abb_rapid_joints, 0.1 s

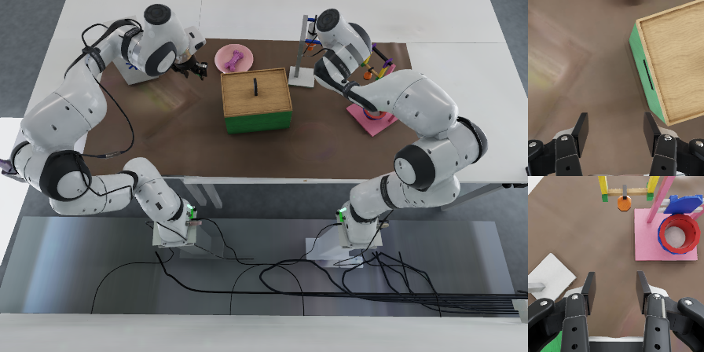R joints 19 -18 6 -123 -32 111 92, 500 -301 308, 33 -41 -85, -81 -58 -4, 44. L joints -57 -38 27 -133 22 112 -25, 426 280 315, 23 -5 -97, -18 -98 0, 58. Camera -310 20 1193, 36 -1 -93, 1 -100 1
T_ROB_R: MoveAbsJ [18.6,-17.7,5.8,-123.2,-32.0,111.4,91.8], vmax, fine, tool0;
T_ROB_R: g_MoveTo 43.6;
T_ROB_L: MoveAbsJ [-57.3,-37.7,26.7,-132.7,22.0,111.6,-25.5], vmax, fine, tool0;
T_ROB_L: g_MoveTo 58.0;

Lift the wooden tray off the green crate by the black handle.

T_ROB_R: MoveAbsJ [20.6,-12.0,5.8,-114.5,-21.5,105.5,88.9], vmax, fine, tool0;
T_ROB_R: g_MoveTo 43.9;
T_ROB_L: g_MoveTo 57.6;
